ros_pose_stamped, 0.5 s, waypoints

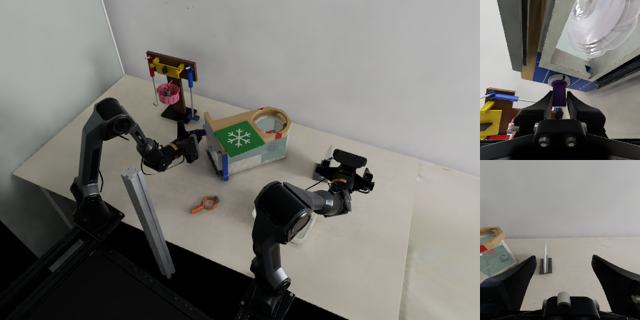R 396 -396 203, 94 -1 -34, -1 -100 0, 99. L 419 149 98, 96 -14 -24, -27 -29 -92, 24. Camera -352 -370 993, 60 27 -75, 41 -91 0
right_pose: {position: {x: 0.3956, y: -0.3956, z: 0.2025}, orientation: {x: 0.818, y: -0.006, z: 0.575, w: 0.001}}
right_gripper: {position: 0.0993}
left_pose: {position: {x: 0.4192, y: 0.1489, z: 0.0976}, orientation: {x: -0.604, y: 0.503, z: -0.528, w: 0.322}}
left_gripper: {position: 0.0235}

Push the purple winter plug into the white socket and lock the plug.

right_pose: {position: {x: 0.3956, y: -0.3955, z: 0.2024}, orientation: {x: 0.818, y: -0.005, z: 0.575, w: 0.001}}
right_gripper: {position: 0.0995}
left_pose: {position: {x: 0.4194, y: 0.1484, z: 0.0988}, orientation: {x: -0.597, y: 0.506, z: -0.527, w: 0.330}}
left_gripper: {position: 0.0375}
